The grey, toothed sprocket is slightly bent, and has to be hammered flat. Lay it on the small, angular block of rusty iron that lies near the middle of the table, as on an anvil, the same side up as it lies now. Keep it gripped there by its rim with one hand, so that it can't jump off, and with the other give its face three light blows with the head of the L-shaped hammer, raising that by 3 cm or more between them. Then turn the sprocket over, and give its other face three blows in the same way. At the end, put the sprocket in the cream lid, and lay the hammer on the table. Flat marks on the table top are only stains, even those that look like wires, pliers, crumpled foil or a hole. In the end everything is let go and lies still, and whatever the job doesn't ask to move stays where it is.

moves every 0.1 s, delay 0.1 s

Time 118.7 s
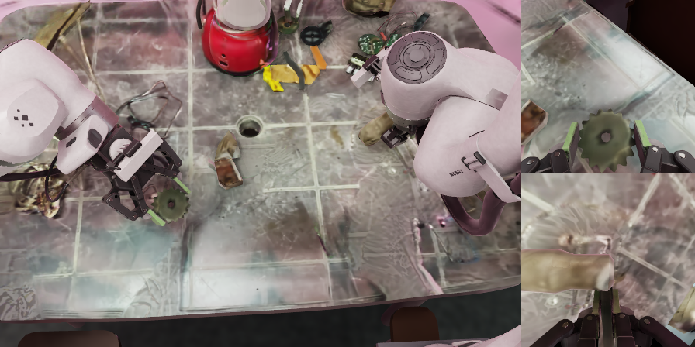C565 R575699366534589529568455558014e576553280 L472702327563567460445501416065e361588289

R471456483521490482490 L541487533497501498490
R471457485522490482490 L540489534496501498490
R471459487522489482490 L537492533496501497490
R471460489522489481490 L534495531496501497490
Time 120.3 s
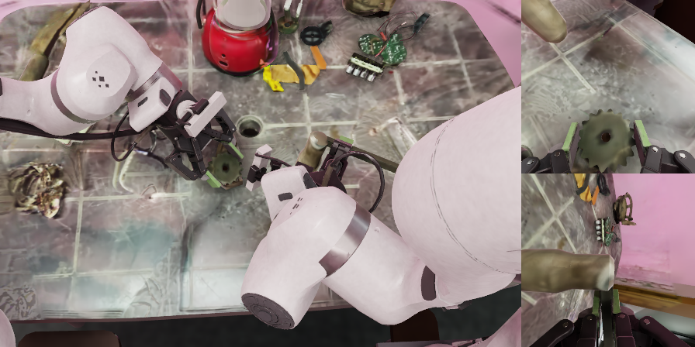C565 R539680348537537585515407534014e565551266 L492707345563565458445499416065e374600309

R453480503521486496490 L503505506
R454481503520486496490 L503504506
R455481502520486497490 L503504506
R465483503516490499490 L503502506
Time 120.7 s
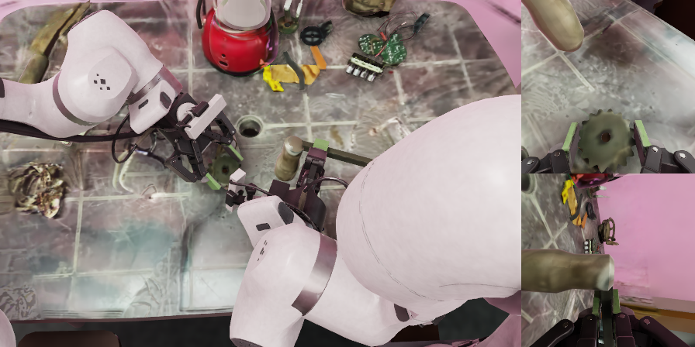C565 R527678346526521594504402521014e555554268 L492709345563565458445498416065e374602310

R468482503515491499490 L503502506
R472481504514492500490 L503502506
R473479504514492500490 L503502506
R474480504513492501490 L503502506
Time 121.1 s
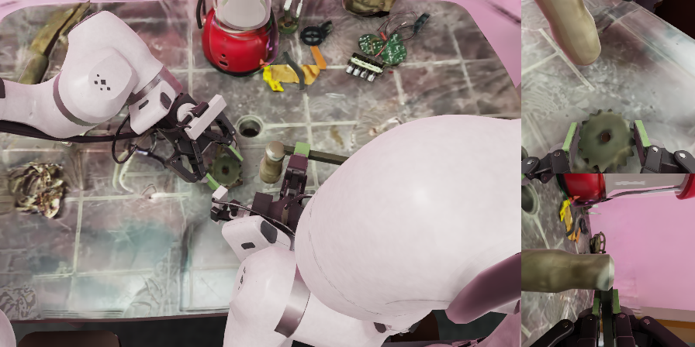C565 R521678345521514597500401514014e548557269 L492709345563565458445498416065e374602310

R476480503512492501490 L503503506
R478481503511493501490 L503503506
R479480503511493501490 L503503505
R480480503511493502490 L501503503
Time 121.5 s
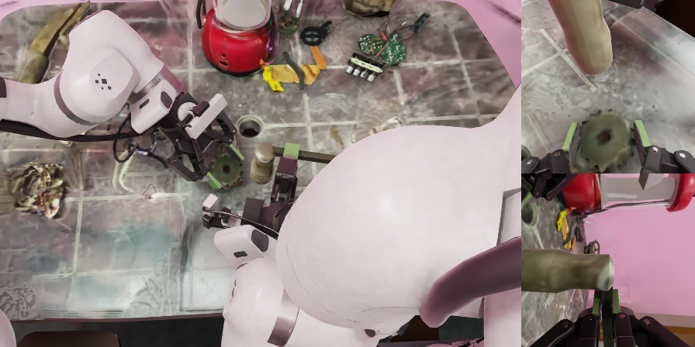C565 R517678344518510598498401510014e545559269 L493709346564565458445499416065e374603310

R480480502511493502490 L500503501
R483480503510495503490 L499503500
R486481503509496503490 L498503500
R488481503508496503490 L498503500
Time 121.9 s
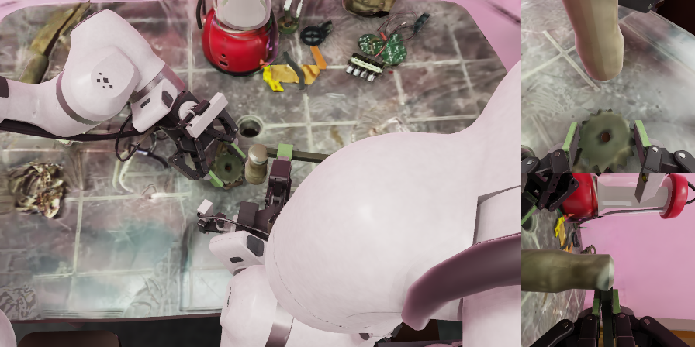C565 R515678344515507599497400507014e543560269 L493709347564564458445501417065e374603311

R490481503508496503490 L498503500
R490480503508496503490 L498503500
R490480503508496503490 L498503500
R492483503506497503490 L498503499
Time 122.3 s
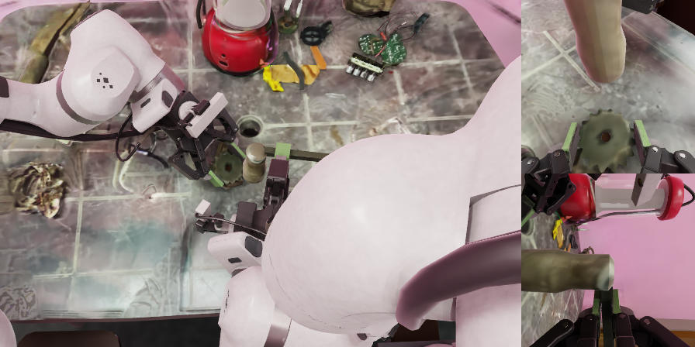C565 R513676344514503599498400504014e542560269 L493709347564564458445501417065e374604311

R495488502504498502490 L498503499
R498493501 L498503499
R500496501 L498503499
R501498500 L498503499
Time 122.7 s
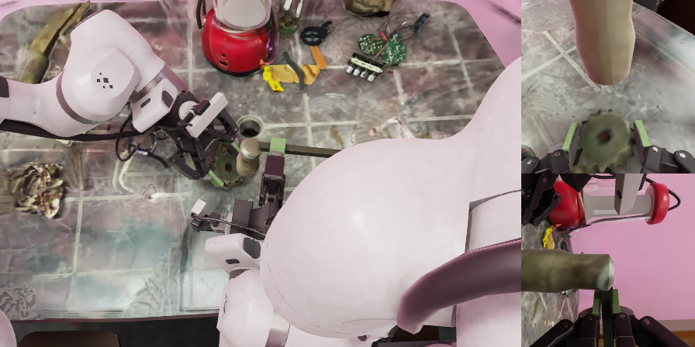C565 R512673344512500599499400500014e542560269 L493709347564564458445501417065e374604311

R501498500 L498503499
R502498500 L498503499
R491500510 L498503499
R480502519 L498503499
R477516521 L498503499
R479533521 L498503499
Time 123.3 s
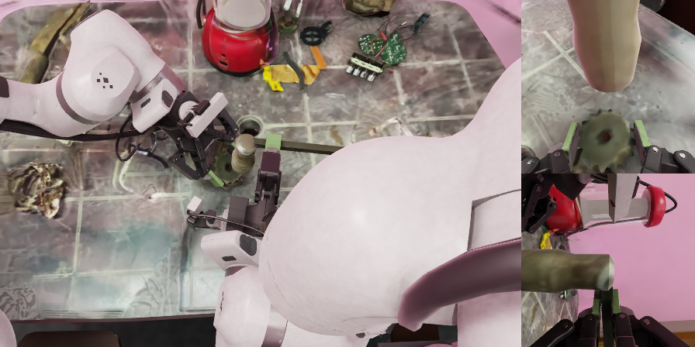C565 R509672346511499599501400499014e541561269 L493709347564564458445501417065e374604311

R486540516498502497490 L498503499
R492552512498502497490 L498503499
R495559510498502498490 L498503499
R497562509 L498503499
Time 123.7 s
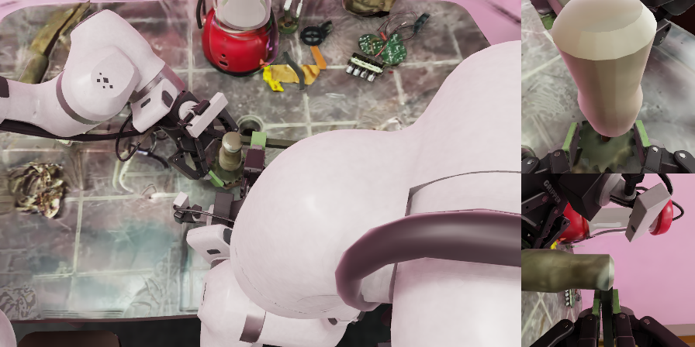C565 R504680349511500599501400500014e534567273 L493709347564564458445501417065e374604311

R499548508 L498503499
R501534507 L498503499
R503499504 L498503499
R505474501497501499490 L498503499
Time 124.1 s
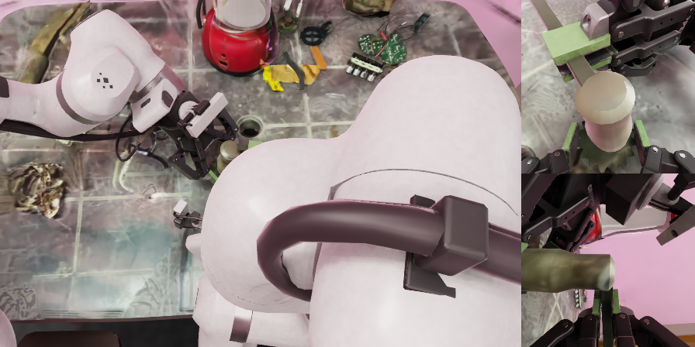C565 R503687350511498599500400498014e527573276 L493709347564564458445501417065e374604311

R508459499497501499490 L498503499
R511448497496501499490 L498503499
R512459496496501498490 L498503499
R513475495495501498490 L498503499
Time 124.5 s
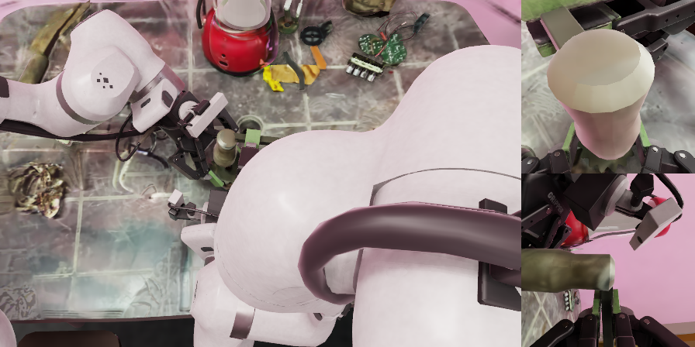C565 R502676351511496599502400496014e533567274 L493709347564564458445501417065e374604311

R511506496495501498490 L498503499
R507532498495501497490 L498503499
R504543500495501497490 L498503499
R501554502496501498490 L498503499
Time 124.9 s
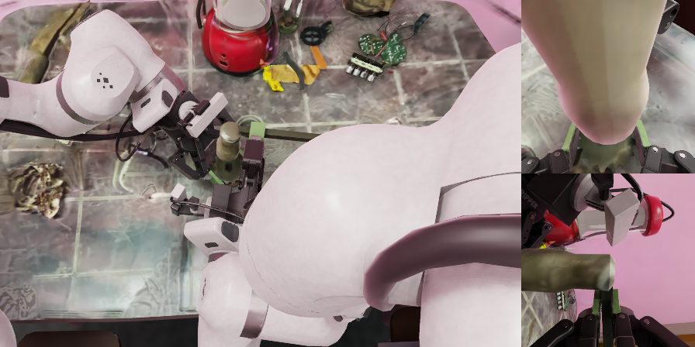C565 R504674350510497599501400497014e537564272 L493709347564564458445501417065e374604311

R498561504497501499490 L498503499
R496564505 L498503499
R497551505 L498503499
R500536505 L498503499
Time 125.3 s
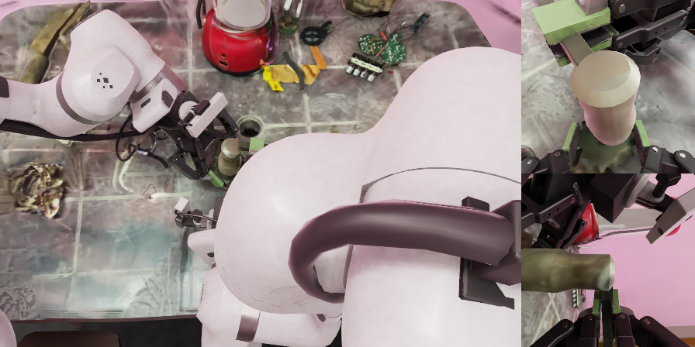C565 R504685350510500600500400500014e530570275 L493709347564564458445501417065e374604311

R503498504 L498503499
R505474501497502499490 L498503499
R507459498496502499490 L498503499
R511448496496502499490 L498503499
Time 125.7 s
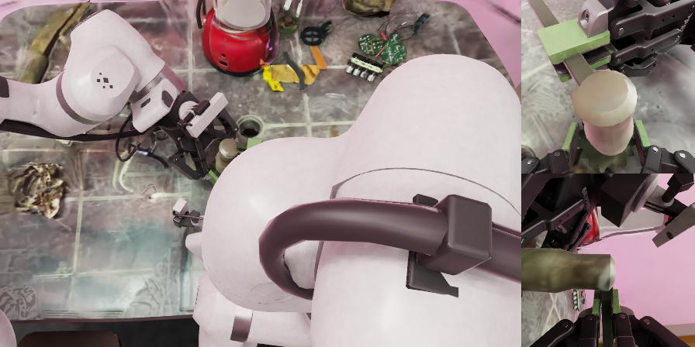C565 R502683351510496599501400496014e530570275 L493709347564564458445501417065e374604311

R513459495495502499490 L498503499
R514475494495502498490 L498503499
R512506496495502498490 L498503499
R508532498495502497490 L498503499
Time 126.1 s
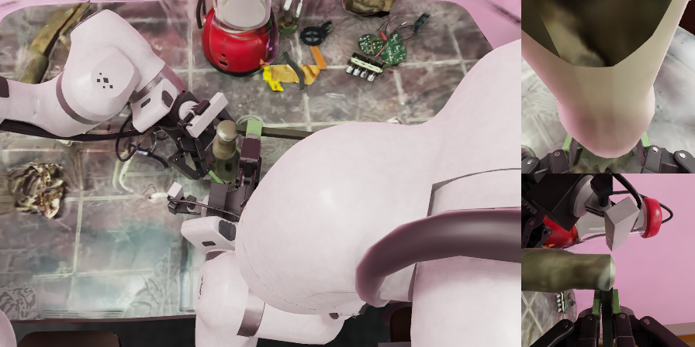C565 R503671351510496599502400496014e538563272 L493709347564564458445501417065e374604311

R505544499495502497490 L498503499
R503555501496502498490 L498503499
R500561502496502499490 L498503499
R498564504497502499490 L498503499
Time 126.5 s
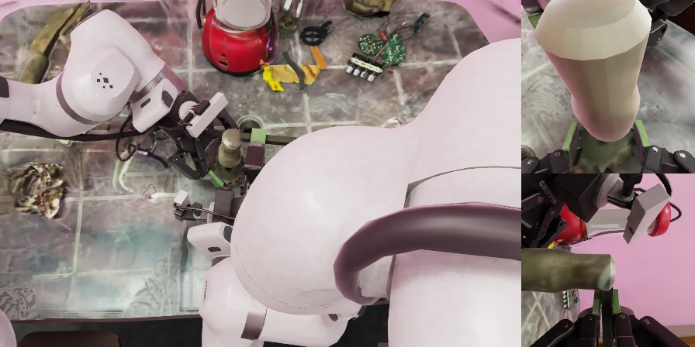C565 R504680350510499599500400499014e534567274 L493709347564564458445501417065e374604311

R498551504 L498503499
R499536505 L498503499
R502499504 L498503499
R504475500497502500490 L498503499
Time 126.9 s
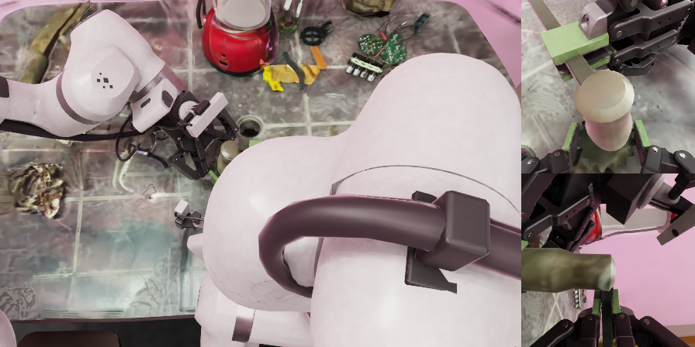C565 R503687351510497599500400497014e528572276 L493709347564564458445501417065e374604311

R507461498497501500490 L498503499
R510450496496501499490 L498503499
R512462495495501498490 L498503499
R513477495495502498490 L498503499
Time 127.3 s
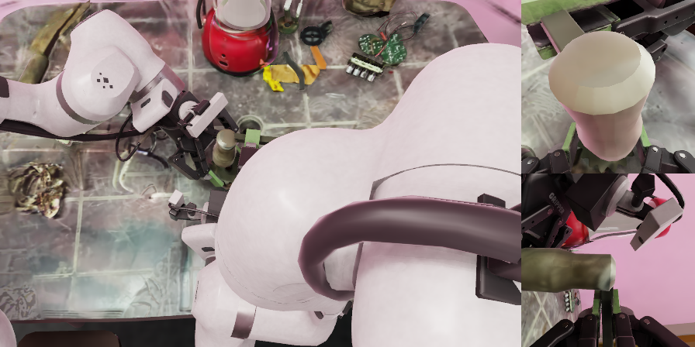C565 R502677351510496599502400496014e533568274 L493709347564564458445501417065e374604311

R513493495495502498490 L498503499
R511503496495502497490 L498503499
R509509497495502497490 L498503499
R507509497495502497490 L498503499
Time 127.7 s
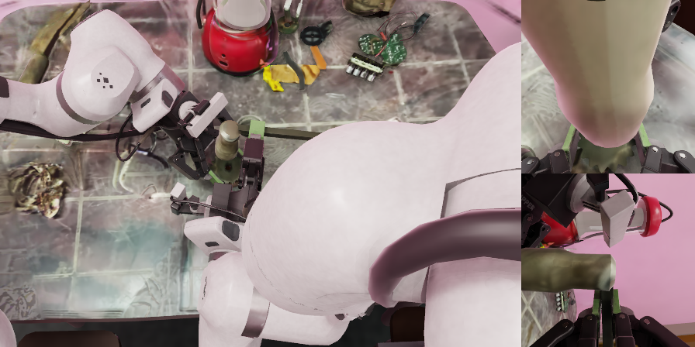C565 R504671350510497599502400497014e539562272 L493709347564564458445501417065e374604311

R505506498496502498490 L498503499
R503503499 L498503499
L498503499
L498503499
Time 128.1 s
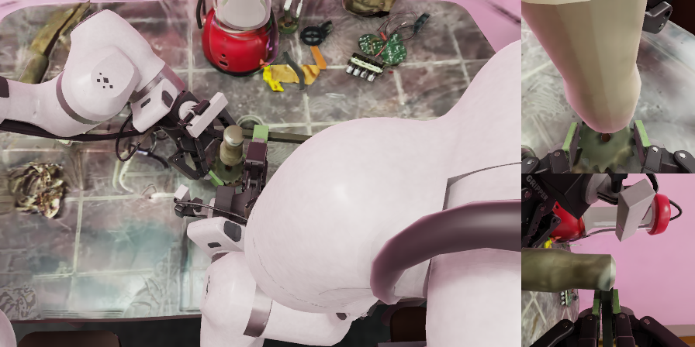C565 R505674350511500599499400500014e540562272 L493709347564564458445501417065e374604311

R500498500 L498503499
L498503499
L498503499
L498503499
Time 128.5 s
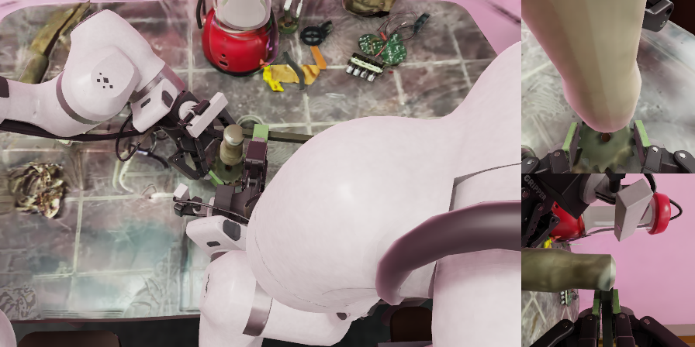C565 R505673350512501599500400501014e540562272 L493709347564564458445501417065e374604311

L498503499
L498503499
L498503499
L498503499
R515501500496503501490 L498503499
R530502499492505502490 L498503499
R543502499489508503490 L498503499
R546501503485510505490 L498503499
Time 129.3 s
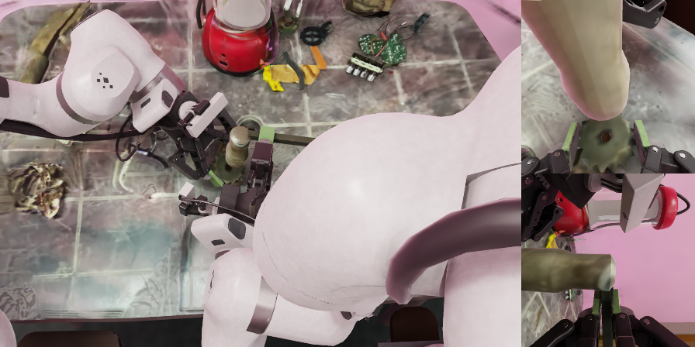C565 R511675350516507599501400507014e544560271 L493709347564564458445501417065e374604311

R543500505482512507490 L498503499
R536499508482511507490 L495488501
R530498509483510507490 L493473502498499500490
R526499509485509507490 L490459503
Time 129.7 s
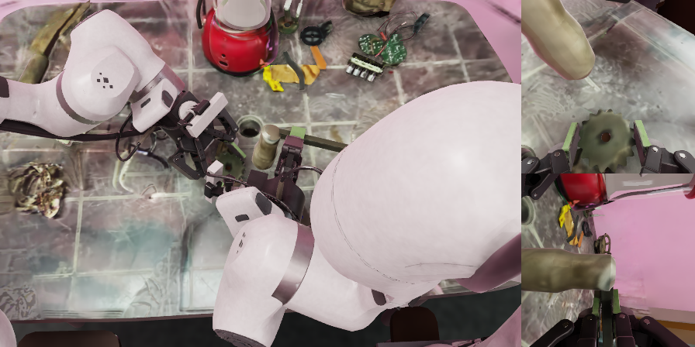C565 R521677352525524594507403523014e554555270 L493709347564564458445501417065e374604311

R528503510483511507490 L489455501493494495490
R531507511481512508490 L489458499489488491490
R532511514479513508490 L490464495485484488490
R532513516479514509490 L493466490482481485490
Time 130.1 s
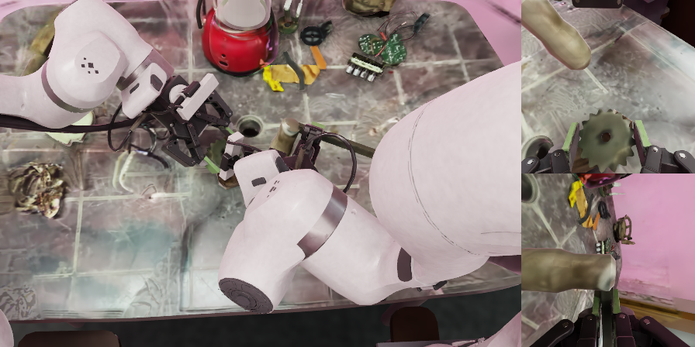C565 R531680355534545582519411541014e565551268 L490701351571559461452500412065e368604306

R528515517479513511490 L498465490481480483490
R522516518479511513490 L501463492482478481490
R517518519480510514490 L503461494482478481490
R515519520480509515490 L503460495482478481490
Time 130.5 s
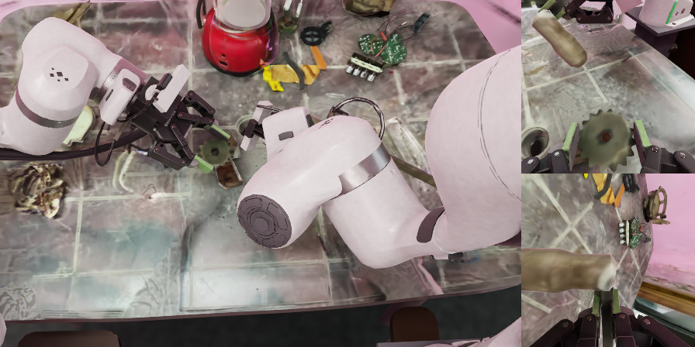C565 R539685358537567565534425557014e571551268 L488696349585541468468492406065e358611299

R514521521481509516490 L503458496482478481490
R514523522481509516490 L502458497482478481490
R514527523480509516490 L501457497482478481490
R514531524480509515490 L500457498483478481490
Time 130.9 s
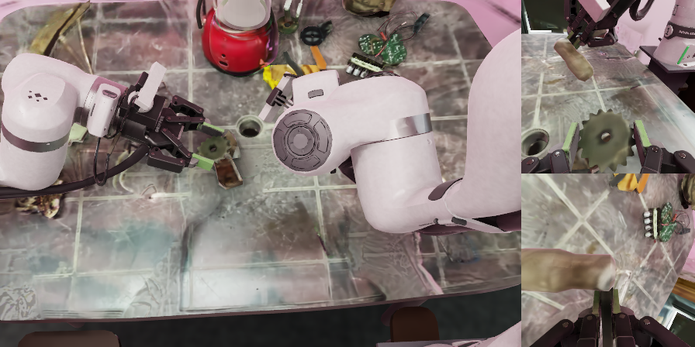C565 R543690360531582548549443566014e574551271 L488691349595525479483483403065e350621292

R513534526480509515490 L500463498464480489490
R513536526480509515490 L500470497445483497490
R512537526480509515490 L500478497431487503490e502471499
R511537525481508515490 L501484497425491507490e509455508
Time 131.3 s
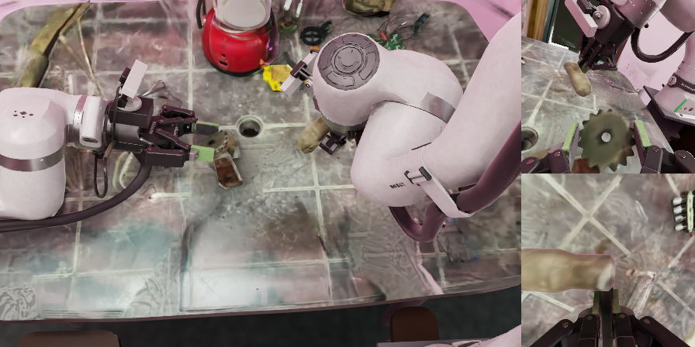C565 R547697364518596522564471571014e572553278 L488684350600507493499442418065e345627285

R508538522485507513490 L500488495429494509490
R504537519489506510490 L499490494438497510490
R502535515492505507490 L498489493448499509490
R500531513494504505490 L498488493460500507490
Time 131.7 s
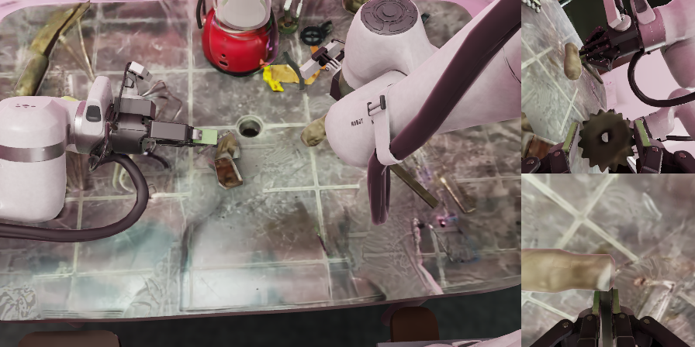C565 R550705367507599508571490570014e570556287 L489684350600507496506405471065e347620288

R499527511496503504490 L497488494460500505490
R499524510497503503490 L497487495460499505490
R500522509497503503490 L498488496459499504490
R500521508497504503490 L498489495461499504490e512467502
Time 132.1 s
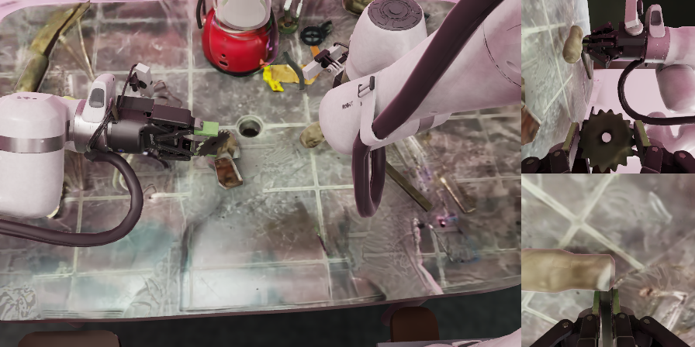C565 R549709368504600504572495569014e569558292 L488684350600508496508401509065e350613290

R500521508497504503490 L498490495449498506490e516463503
R500521508497504503490 L498490495438497507490
R500519508497503503490 L498490495450498505490
R500516507498502502490 L498491496446498506490
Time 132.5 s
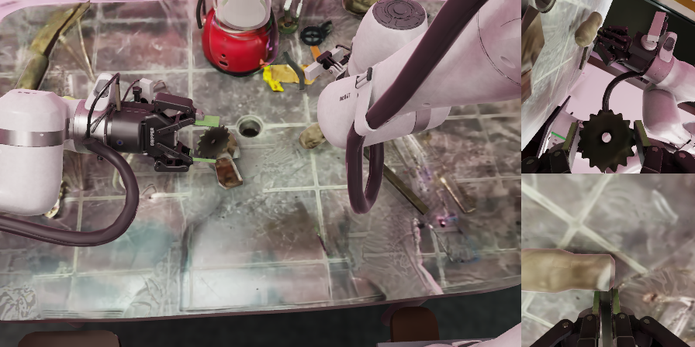C565 R549712368501600502574498567014e569560294 L488684350600508496509415552065e352608292

R500514507 L498490496438497507490
R500512506 L498490496428496508490
R500511506 L498490496424496509490e529454503
R500511506 L498490497445498507490e523463500
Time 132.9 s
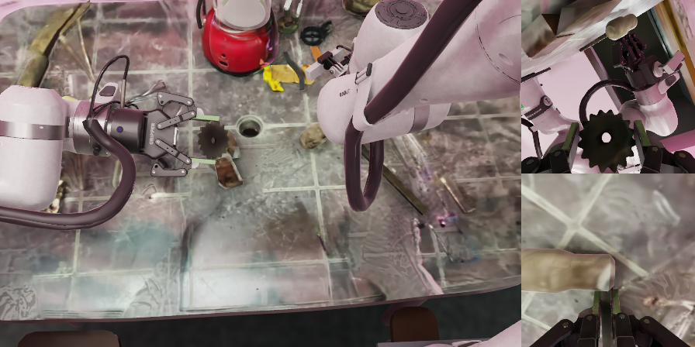C565 R549713368500600501574500567014e569560296 L488684349600507495507463592065e357601294

R500511506 L498490497467499505490
R501509504 L498489498484499502490
R500506503 L498489497492500500490
R500502501 L499489497495500499490
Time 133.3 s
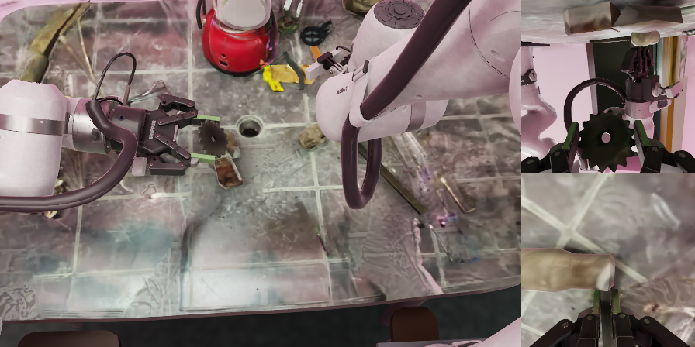C565 R549715370500600500575500566014e569562298 L488684350599510494506497600065e360596295

R500503499 L499489496497500499490
R500502498 L499490497
R501502497 L499493497
R501502497 L500496496
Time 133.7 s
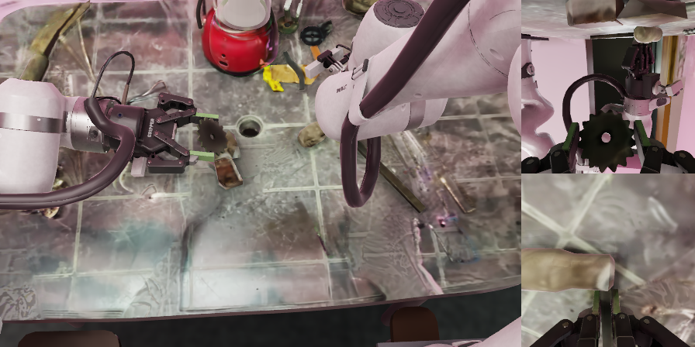C565 R549715370500600500575500566014e569562298 L488682350599508494506500600065e361594295

R501502497 L501497496
R500502497 L501498497
R500502497
R501502497
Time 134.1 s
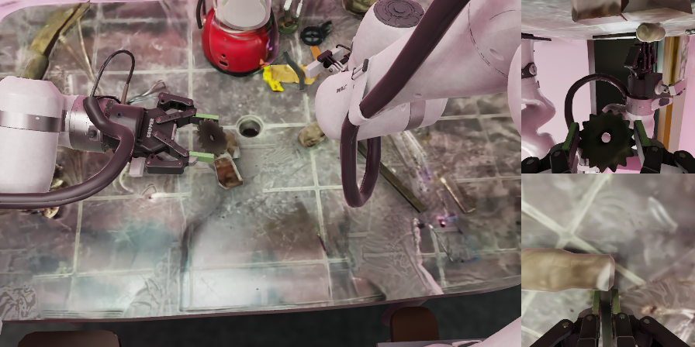C565 R549715370500600500575500566014e569562298 L488681348599509493507500600065e362592294

R501502497
R500502497
R501502497
R501502497
R500502497
R500502498
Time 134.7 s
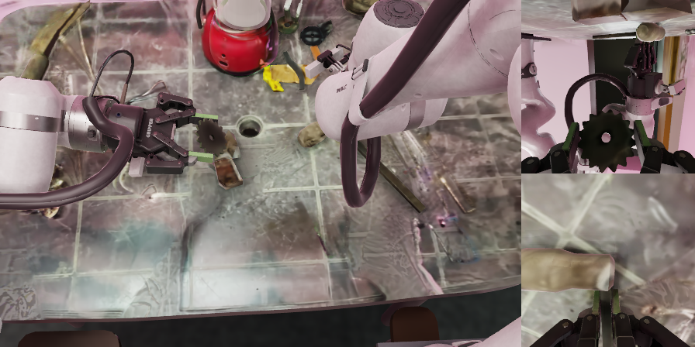C565 R549715370500600500575500566014e569562298 L488681349599509493507500600065e362592294

R501502497
R501502498
R500502498499500500540
R500502498499500500540
R497479496499500500540
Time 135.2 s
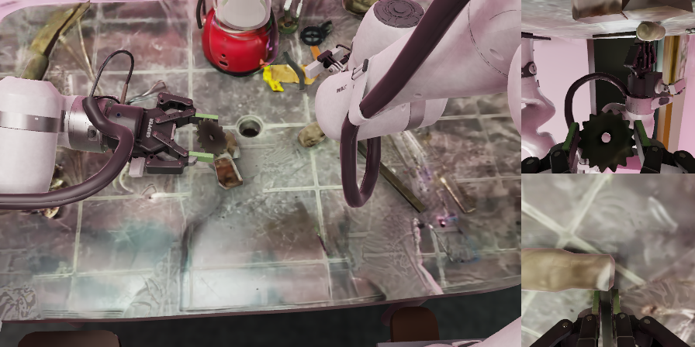C565 R549715370500600500575500566020e569562298 L488681348599509494506500600065e362592294

R494454496500501500540
R485445493498506505540 L500502501
R474439489497512511540 L500502501
R465443484495515515539
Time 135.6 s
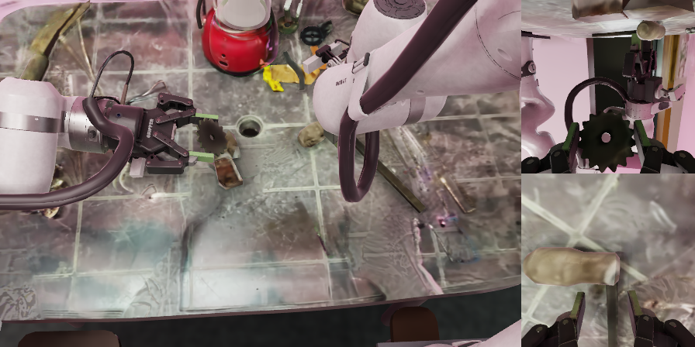C565 R545707370495600499578504563061e570559293 L488681349599508494506501600065e362593294

R463451481495515516530
R471463482495512513520
R470467481495512513511
R467468480495513514500
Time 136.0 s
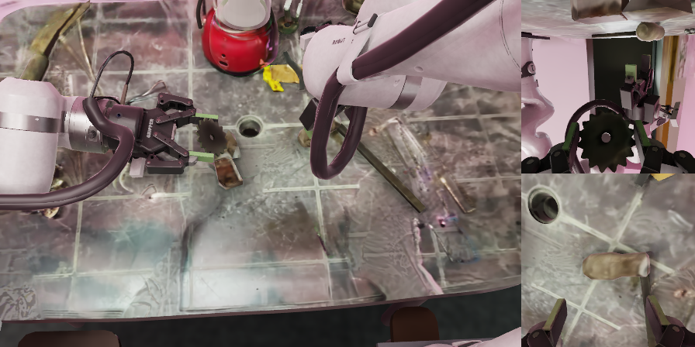C565 R534698366480598496585519550091e571555285 L488681349599509494506500600065e362593294

R471470483496511513500
R468467482496511514500
R466465481495512515500
R470467483496510513500
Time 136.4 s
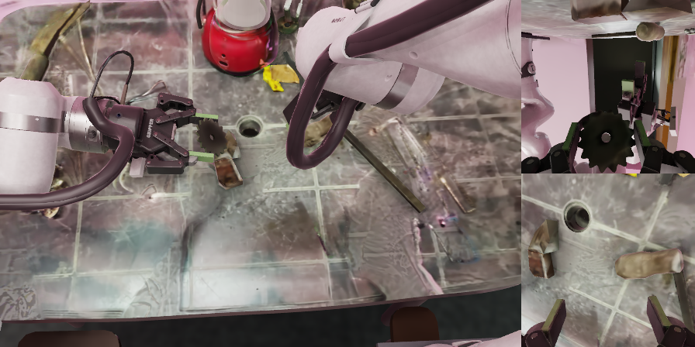C565 R526694362468595495587531538091e571554282 L488681349599509494506500600065e362593294

R467465482496511514500
R463464481496512515500
R467467482496510514500
R464466481496511515500
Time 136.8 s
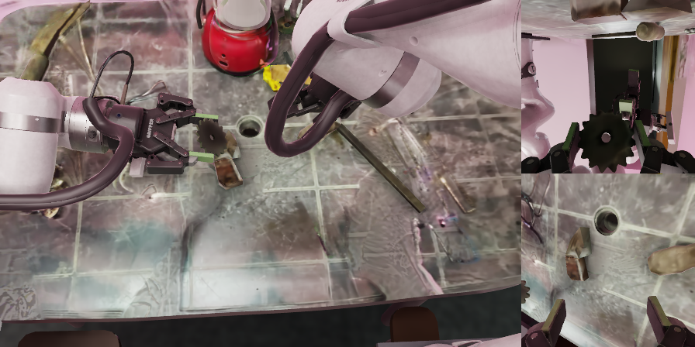C565 R517688359456589496586544524091e572552277 L488681349599509494506500600065e362593294

R462464480496512516500
R466467482497510514500
R463465481497510515500
R460463480496511516500
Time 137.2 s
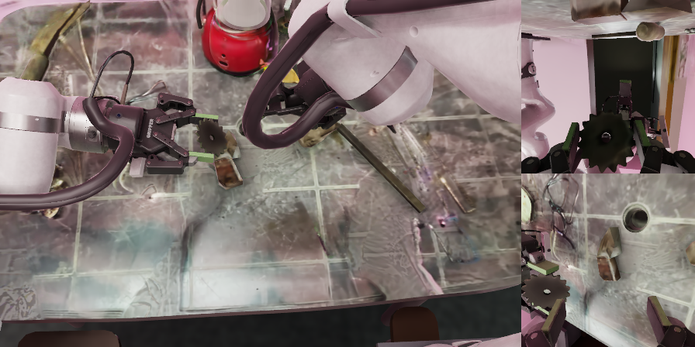C565 R507682355444583499582556511091e572551273 L488681349599509494506500600065e362593294

R465466482497510515500
R465472483497508513500
R465477485498508513500
R467486489499505510500
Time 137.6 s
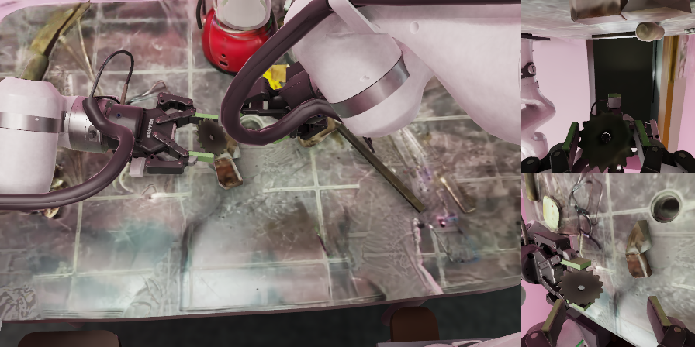C565 R497677351433574504574567497091e572551269 L488681349599509494506500600065e362593294

R470493492500502506500
R474500497501500503500
R476504500
R477505504
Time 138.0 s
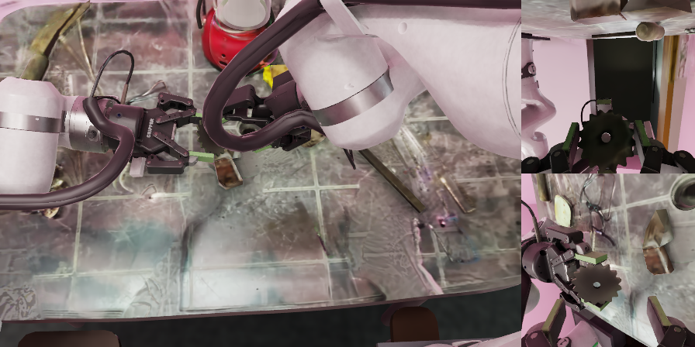C565 R491678348430572505571570494091e570551270 L488681349599509494506500600065e362593294

R479503506
R480501508
R481499508
R481497507
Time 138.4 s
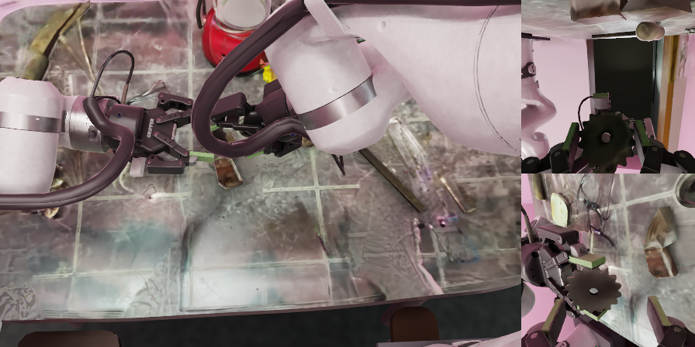C565 R488681348431572505572570494091e568552273 L488681349599509494506500600065e362593294

R481497506
R481497506
R483495506
R486493506
